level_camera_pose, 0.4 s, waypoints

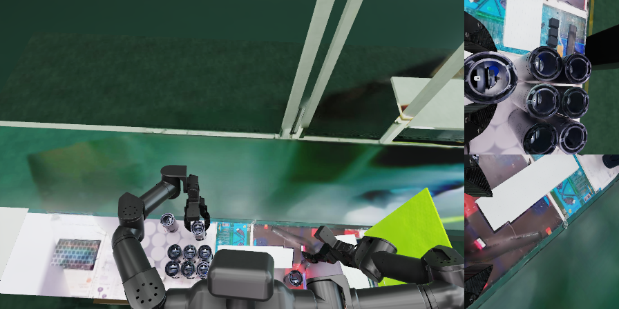R 346 1276 251, -38 86 33, 65 0 76, 85. L -141 1317 334, 3 87 -50, -100 -1 -7, 59. Camera 1489, 1 88 48, 100 -1 0
R587819313462586533565500576085 L465829334503587450400499493059

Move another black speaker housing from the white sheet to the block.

R587819313462586533565500576086 L458831332498587450400499503052
